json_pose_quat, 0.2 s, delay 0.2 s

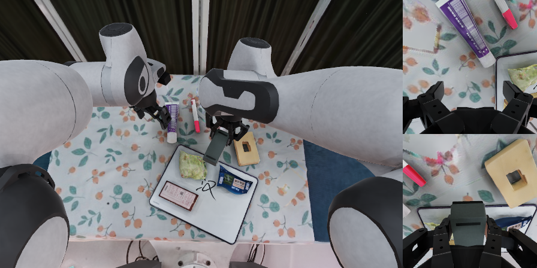R 479 -73 99, -33 16 -93, -44 -90 0, 43. L 523 143 118, -19 -10 -98, -47 -86 18, 85. Camera 177 -7 853, 38 0 -92, 2 -100 1
{"right": {"position": [0.479, -0.073, 0.099], "rotation": [0.040, -0.957, 0.221, 0.183], "gripper": 0.043}, "left": {"position": [0.523, 0.143, 0.118], "rotation": [0.070, 0.962, -0.252, -0.079], "gripper": 0.085}}

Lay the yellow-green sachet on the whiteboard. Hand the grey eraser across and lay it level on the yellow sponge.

{"right": {"position": [0.490, -0.119, 0.099], "rotation": [0.011, -0.979, 0.071, 0.189], "gripper": 0.003}, "left": {"position": [0.550, 0.122, 0.106], "rotation": [0.037, 0.982, -0.115, -0.145]}}
